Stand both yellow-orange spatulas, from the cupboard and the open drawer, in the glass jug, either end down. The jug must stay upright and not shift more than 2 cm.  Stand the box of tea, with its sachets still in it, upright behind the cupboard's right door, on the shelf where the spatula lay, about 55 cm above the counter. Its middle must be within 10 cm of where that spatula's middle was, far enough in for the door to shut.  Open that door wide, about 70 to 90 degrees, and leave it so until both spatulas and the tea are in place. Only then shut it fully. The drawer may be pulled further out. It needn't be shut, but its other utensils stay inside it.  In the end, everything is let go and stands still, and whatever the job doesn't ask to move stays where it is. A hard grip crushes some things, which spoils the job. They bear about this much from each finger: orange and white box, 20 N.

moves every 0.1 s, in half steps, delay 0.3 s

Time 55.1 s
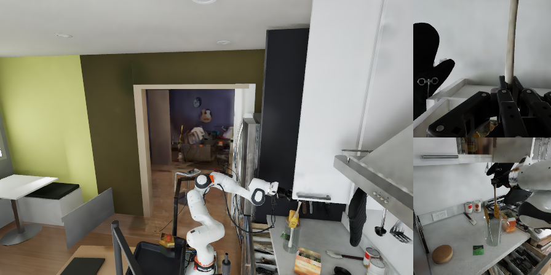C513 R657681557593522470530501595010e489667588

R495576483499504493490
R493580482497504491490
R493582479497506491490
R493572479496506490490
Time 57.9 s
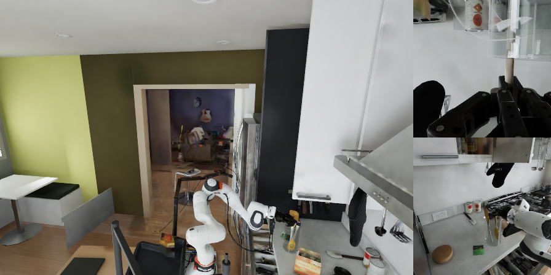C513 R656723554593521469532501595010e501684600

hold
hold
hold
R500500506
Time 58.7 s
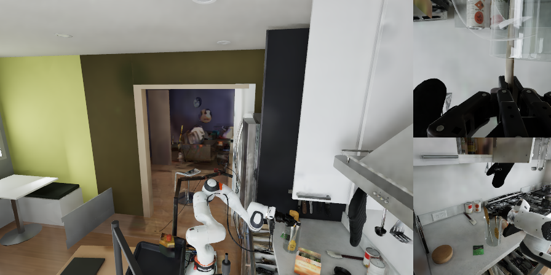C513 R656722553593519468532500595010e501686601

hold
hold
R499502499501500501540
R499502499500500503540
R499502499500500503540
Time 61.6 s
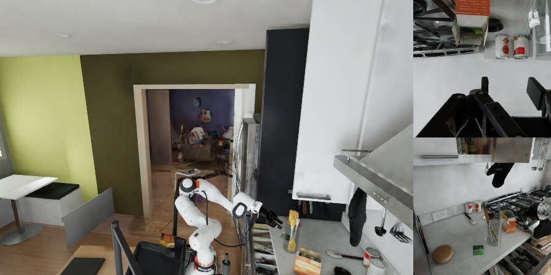C513 R621719544582544462542500591051e460674584

R483474486497506494500
R486474486496506493500
R487474487496506493500
R487474487496506493500
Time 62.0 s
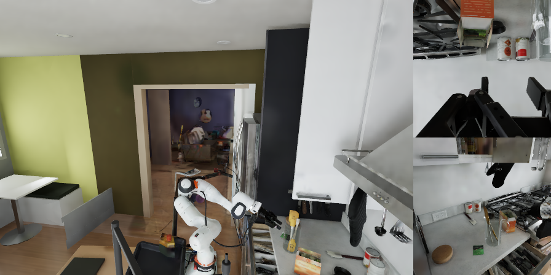C513 R619719542581545462542500591051e458674582

R489478489497504494500
R492482491499504496500
R493490496
hold
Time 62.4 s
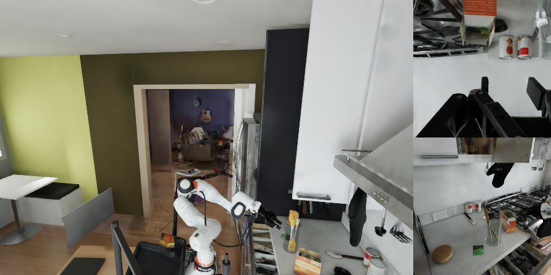C513 R619718541581544461543501590051e457676583

hold
R503504503
R504506501
R504504501
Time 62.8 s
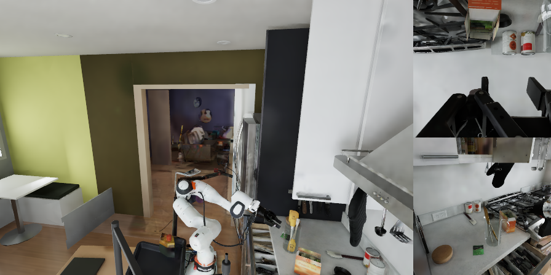C513 R617715540581542459545501590051e455679583

R503506503e506492497
R503506506e503490494
R501508510504498504500e500484486
R498512516506498506500e497478477
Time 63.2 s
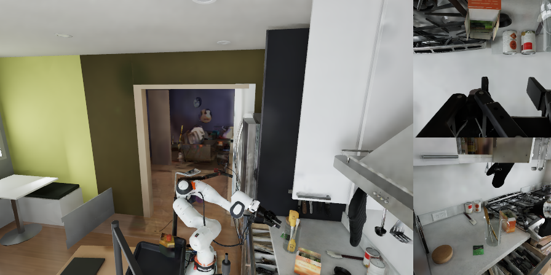C513 R617715540581542459545500589051e455679583

R494514520510496507500e492468466
R491518525513496510500e489460455
R488524528515494513500e488454445
R484530530515496516500e488448436
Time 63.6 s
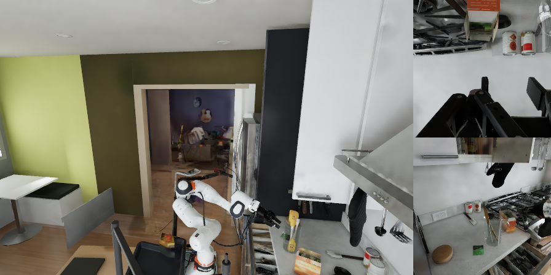C513 R617716541581543459545499589051e454678582

R483534528515496516500e489444429
R480538528515496519500e494440422
R476544524515498519500e498438415
R474548520515500521500e502436408
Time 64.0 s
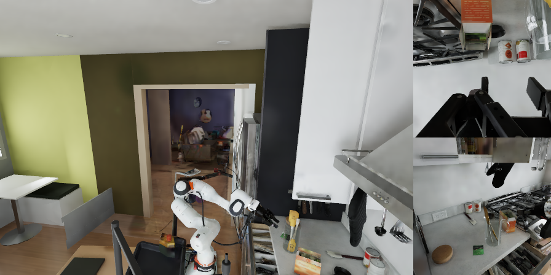C513 R615718545579549463545496589051e451674576

R472552517514500520500e508436402
R472556511513502521500e515436398
R470562504510502521500e522436397
R470566498507504521500e532438396
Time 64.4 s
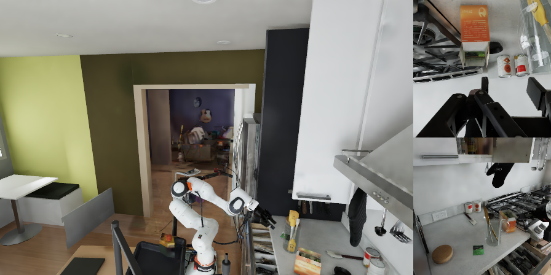C513 R610723547574558466546493589051e449667564

R472568491505506520500e541440396
R473570484501506518500e549442396
R478570477498506516500e558446399
R481572472496506513500e565450403
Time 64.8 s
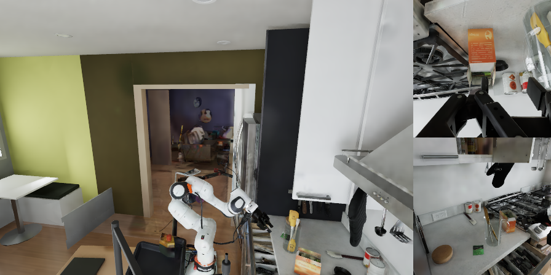C513 R605730546567566467549494587051e451659550

R486570466493506510500e573454409
R491570462489506508500e579458415
R496566459486506503500e586462422
R503564458484504498500e591466430
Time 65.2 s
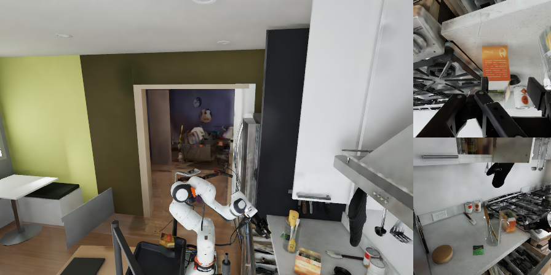C513 R601739542561570463553499585051e456652536

R512560458483502494500e594470439
R519556459482500493500e595474449
R526550461480498488500e597476459
R530544465482496484500e597480467
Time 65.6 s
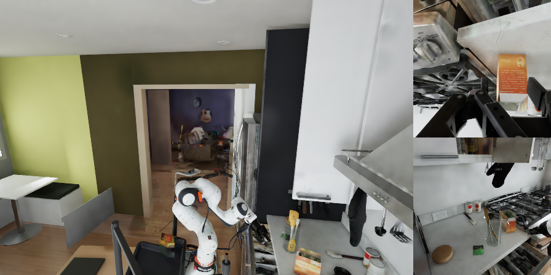C513 R599748535559567456556505583051e466647524

R537540469482492481500e595484477
R541534476483490477500e591486484
R544530482485486476500e589490491
R545524489486484474500e585492498
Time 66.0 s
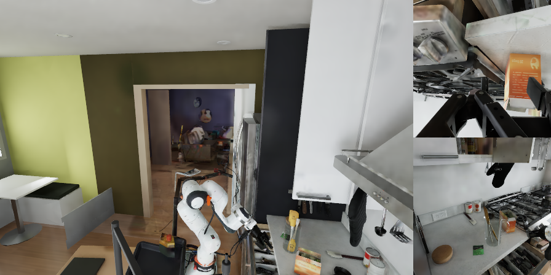C513 R602754528563559450557509582051e478645516

R544522496488482476500e579494504
R542518500490482476500e572496508
R540514506492480477500e565496512
R538510510493480476500e559498515
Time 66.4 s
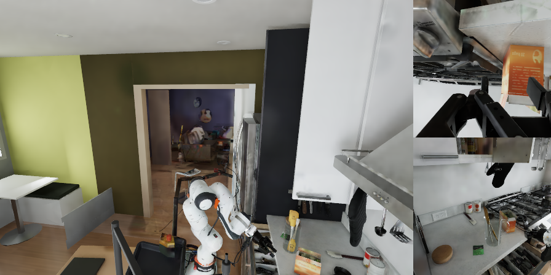C513 R608758525573546450553508584051e489643514

R535508513495480477500e554498518
R532508516495480480500e549500519
R527508516497480483500e541500519
R522506514497482486500e535500519
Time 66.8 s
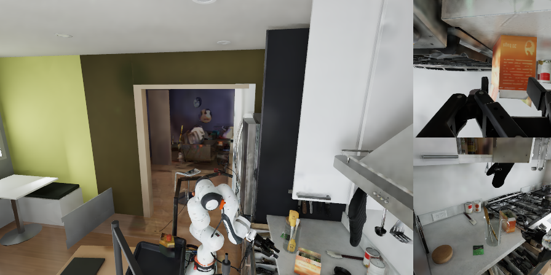C513 R613759526583535455546504589051e498643514

R520506512497486489500e528500517
R514504509497488491500e522500514
R510506507497490494500e517500511
R506504503497494497500e513500510
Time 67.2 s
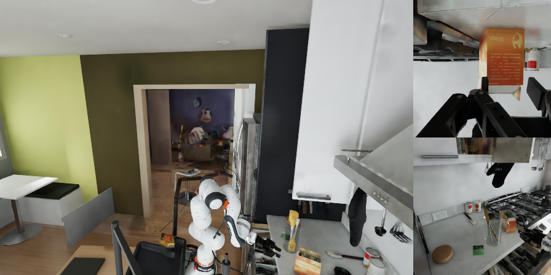C513 R617759528589527463539500592051e503643515

R504504499
R504504499
R504504499
R504504499
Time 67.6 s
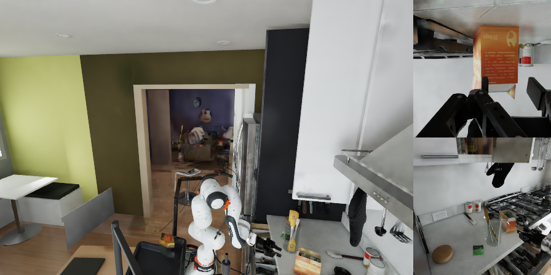C513 R618759529591524465536499593051e505643516

R503504497
R503504497
hold
hold
hold
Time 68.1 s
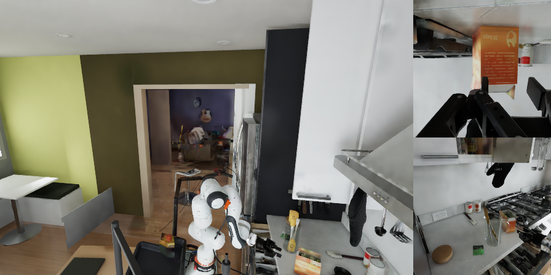C513 R619759529591524466535500594051e505643517

hold
hold
hold
hold
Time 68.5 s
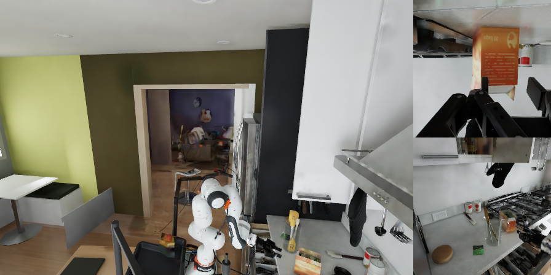C513 R619759529591523466535500594051e506643517

hold
R511504497499498499539
R526508495499498499539
R535510490499498499535
R541512491499498499526
R533512496500498500518
R528514497500498503509
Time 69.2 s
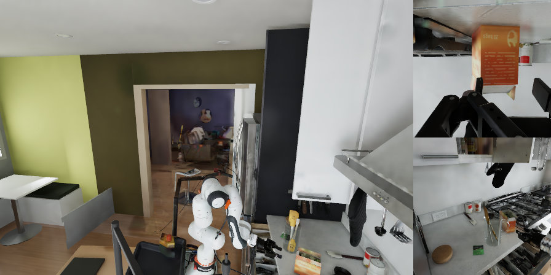C513 R620759528592522467534500594067e507643519

R524514499
R523512497
R520512497
R517510497
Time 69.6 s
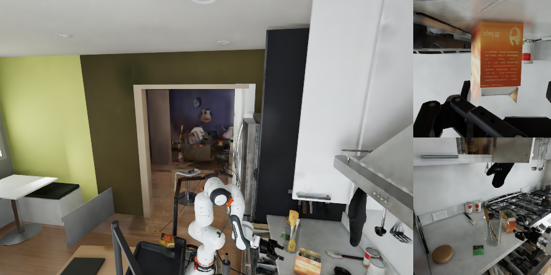C513 R625759527592520467534500594090e511643523

R517510497
R518510496
R516510499
R508510500
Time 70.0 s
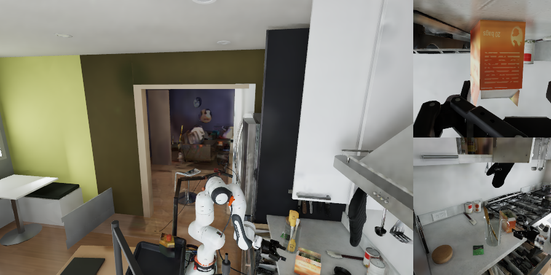C513 R628759526592520467534500594090e512643526

R504512501
R500512503
R500510503
R500510503
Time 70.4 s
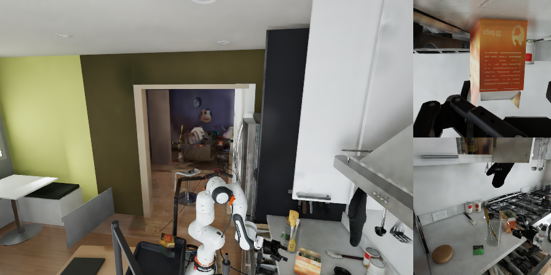C513 R630759525592520467534501594090e513643527

R500506503
R500504500
hold
hold
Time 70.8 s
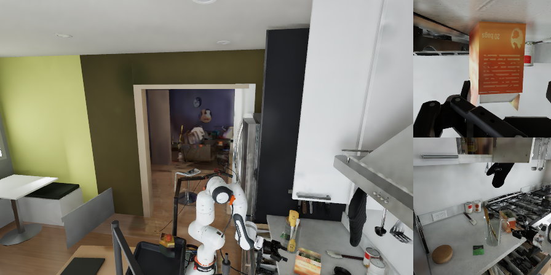C513 R630760526592521467533500594090e514644528

hold
hold
R509500494497500500500
R518500493
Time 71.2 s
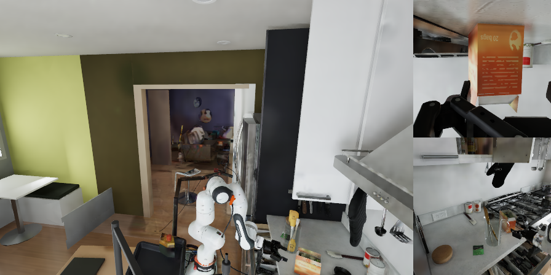C513 R630761526592522468533500594090e514644528

R527500490493500501500
R531500489493498501500
R534500489491498503500
R534502489491498503500
R533502490491498503500
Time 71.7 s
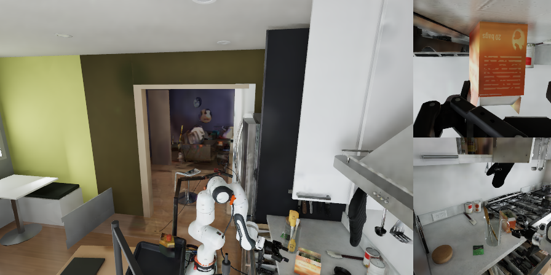C513 R632760525592522467533502594090e515644529

R533502490490498504500
R533502490490498504500
R533500490489498503500
R531500492491500503500
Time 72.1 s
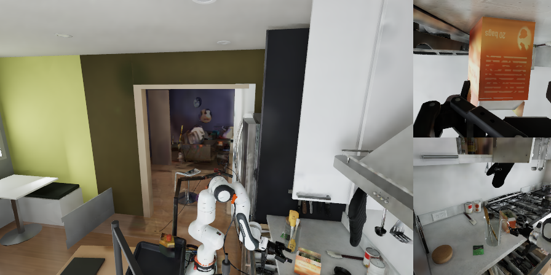C513 R637760523592522467532505595090e517645532

R528500492493504501500
R524500493496506501500
R518502493500510500500
R513502493501512499500
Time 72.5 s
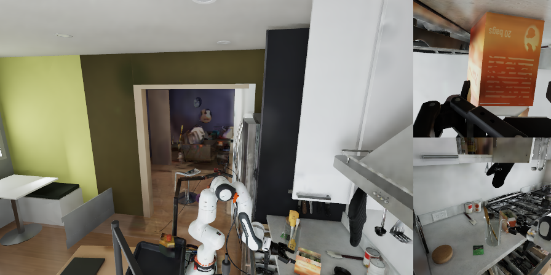C513 R641760521592522467532508594090e520646535

R510502493504514499500
R510502496504514499500
R510504499504514499500
R510504502504514499500
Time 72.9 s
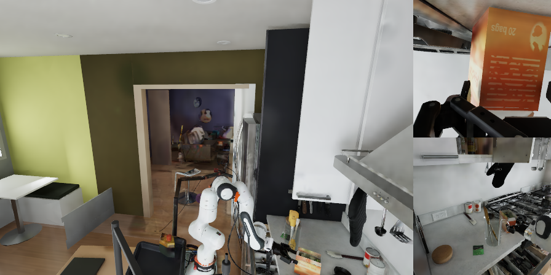C513 R644760520591522464534509593090e522646538

R511504503506512497500
R511504503506512497500
R511504503506512497500
R513506502507512496500e517508509
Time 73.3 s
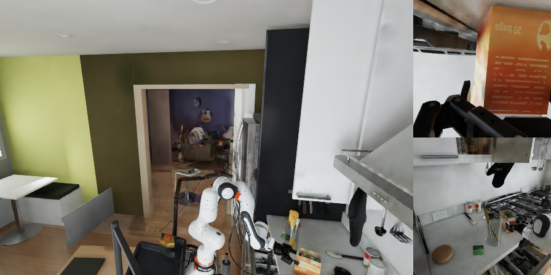C513 R645760518589522460540507592090e523647540

R513506502507512496500e517508506
R511506497507512496500
R511502492507514496500
R509500497506510497500
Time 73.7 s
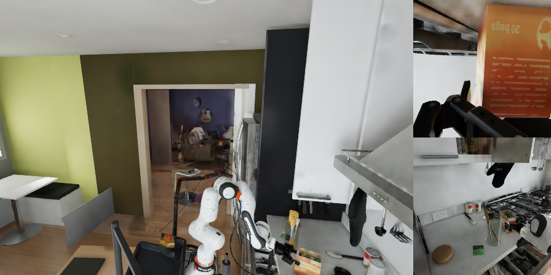C513 R647760517588522457543504590090e525648542

R503502503503508497500
R500504506503506497500
R497504506503506500500
R497502506
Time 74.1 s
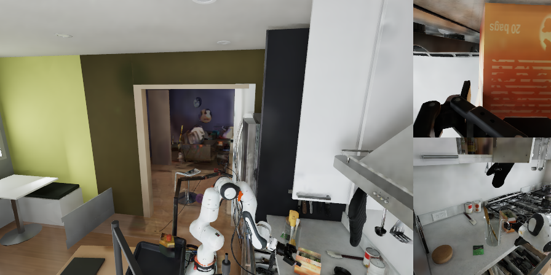C513 R649760516586522454547501588090e527649542

R496500504
R497500506
R499498504
hold
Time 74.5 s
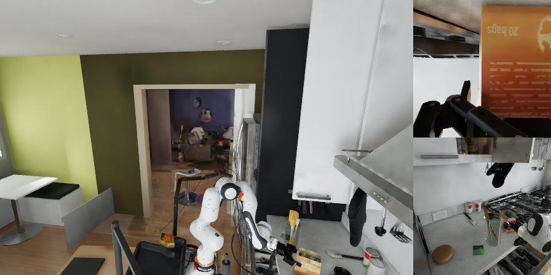C513 R649761516586522453548500588090e528649542

R500496497
R499496496
R500496497
hold
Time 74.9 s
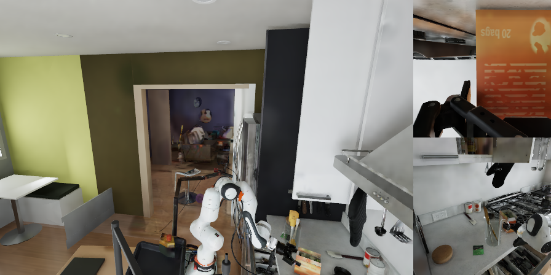C513 R649761517585523453549499587090e528649542

hold
hold
hold
hold
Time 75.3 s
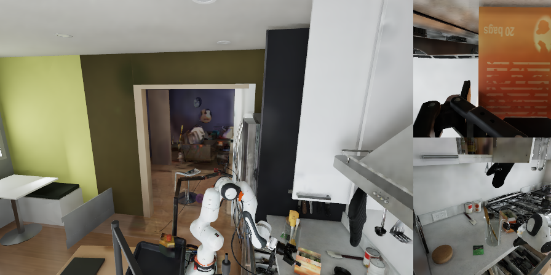C513 R649761516585522452549500587090e528649542

R497500500500500500484
R497500500500500500484
R497500500500500500486
hold
hold
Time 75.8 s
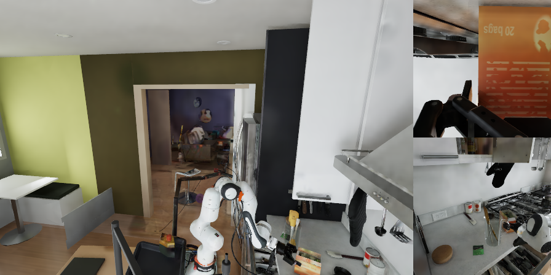C513 R649761516585522452549500587082e528649542

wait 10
R499482501
R497464500
R496444499
R496424496
R494414491
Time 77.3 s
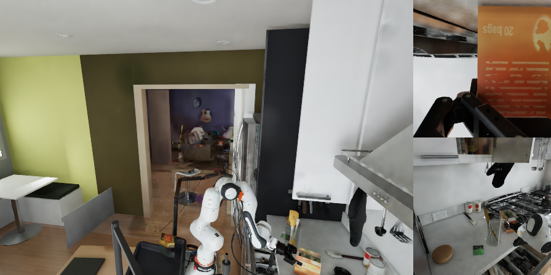C513 R649761516585522452549501587073e527649542

R492412486
R492434486
R492458489
R493480493
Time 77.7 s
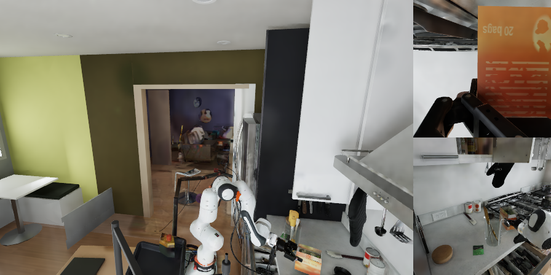C513 R649753516585521452549502587073e522646537

R499492496
R501496496
R504496496
R506494497
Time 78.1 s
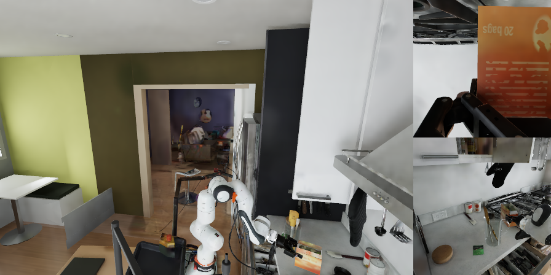C513 R647746515585520451549501587073e516644531

R506492497
R507494499
R507496499
R506498500
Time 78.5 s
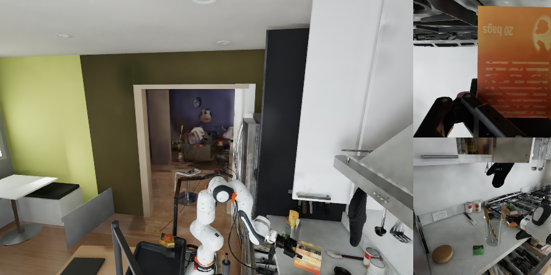C513 R647747515585522452549501587073e516644530

R504500501
hold
hold
hold
